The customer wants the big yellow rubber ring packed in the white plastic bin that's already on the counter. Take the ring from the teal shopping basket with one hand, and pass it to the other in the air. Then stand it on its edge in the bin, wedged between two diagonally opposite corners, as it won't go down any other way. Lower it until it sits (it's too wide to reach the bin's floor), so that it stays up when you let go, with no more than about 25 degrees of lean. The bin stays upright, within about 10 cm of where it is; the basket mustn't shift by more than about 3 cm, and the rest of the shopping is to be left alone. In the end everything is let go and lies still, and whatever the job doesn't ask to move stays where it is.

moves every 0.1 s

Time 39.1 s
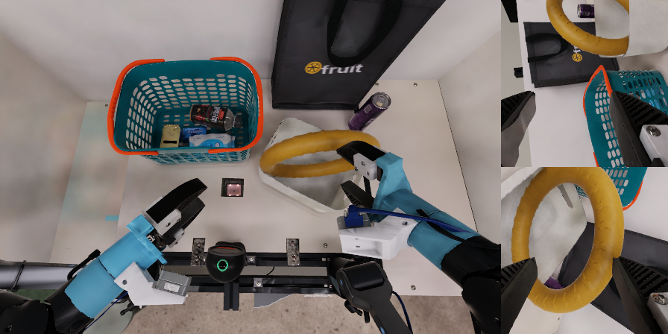C574 R543596280469566568465425556076 L479591266562531572478595477075

R500486506505501501500
R501486507506501501500
R501486507506502502500
R501486507506502502500
R501486507506502502500
R501485507506501501500
R500486507506501501500
R501486507506501501500
R501485507506502502500
R501486507506502501500
R500486507506501502500
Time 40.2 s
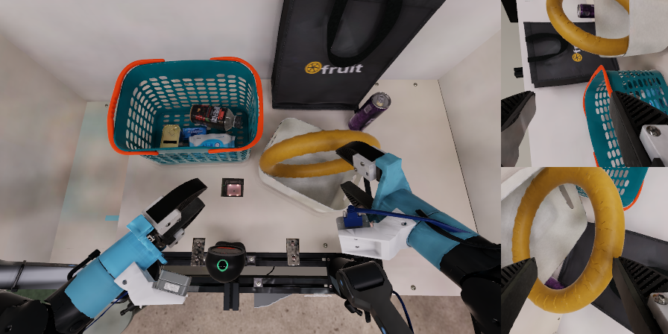C574 R543596280469566568465425556076 L479591266562531572478595477075

R501485507506501502500
R500485507506501502500
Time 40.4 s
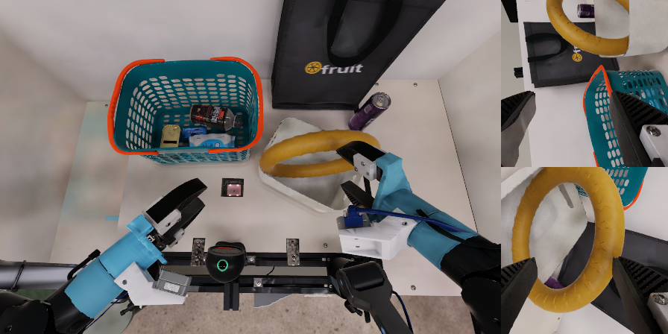C574 R544596280469566569465425556076 L479591266562531572478595477075

done
